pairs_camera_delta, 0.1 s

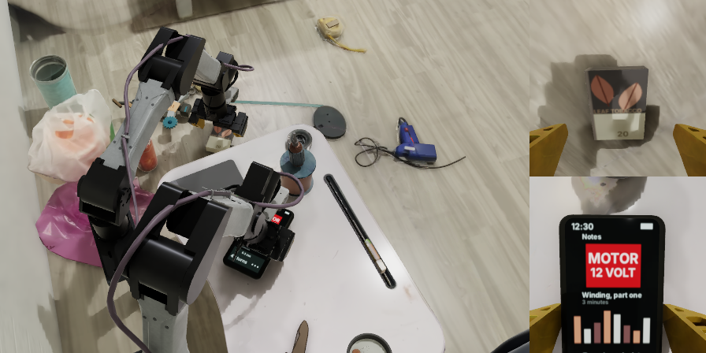R -10 117 1167, 15 24 96, 89 39 -24, 84. L -123 -132 1598, 3 46 89, 96 24 -16, 93. Camera 1346, 0 -53 -85

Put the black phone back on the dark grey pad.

R: position x=-14 y=-18 z=-16 rotation rx=+2.3 ry=+5.4 rz=+6.2 grip=-41 | L: position x=-1 y=-3 z=-2 rotation rx=+0.0 ry=-0.4 rz=-0.7 grip=+1
